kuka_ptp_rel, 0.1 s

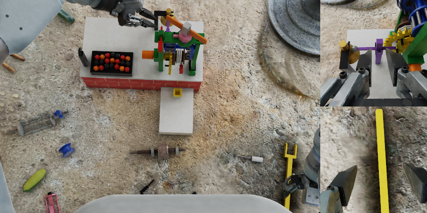R joints -20 21 -72 90 -49 45 -38, 114 -399 69, -43 5 -90, 17 99 -2, 63. L joints -9 -63 68 -46 -48 -5 61, 595 24 283, -3 -73 -68, -100 5 0, 20. Camera 104 12 1201, 26 0 -97, -1 -100 0

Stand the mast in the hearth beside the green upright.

R: GRIP(64.2)
L: PTP_REL {A1 0.01, A2 -0.06, A3 0.00, A4 0.24, A5 0.01, A6 -0.08, A7 0.07}
L: GRIP(20.2)
